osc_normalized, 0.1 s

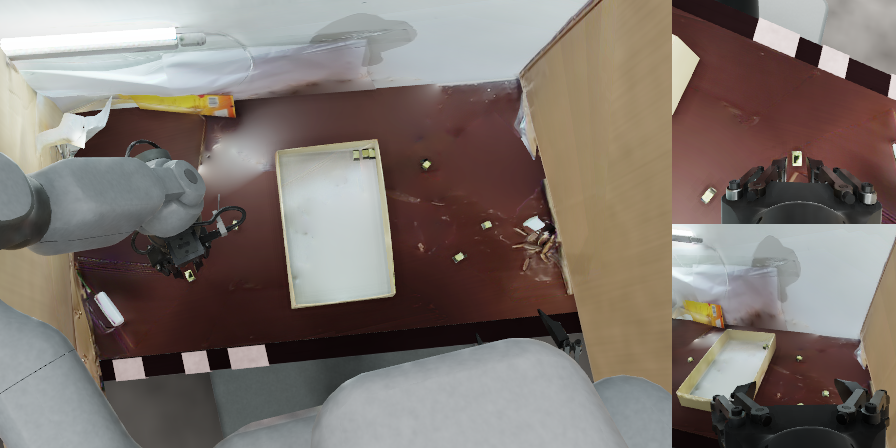R 125 -219 222, 85 13 -51, 14 -99 -2, 89. L 322 206 27, -23 8 -97, -23 96 13, 24. Camera 123 16 1340, 16 -4 -99, -23 -97 0

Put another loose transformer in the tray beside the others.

[0.000, 0.000, 0.000, 0.000, 0.000, 0.000, -1.00, -0.001, 0.004, -0.018, 0.000, 0.000, 0.000, 0.46]
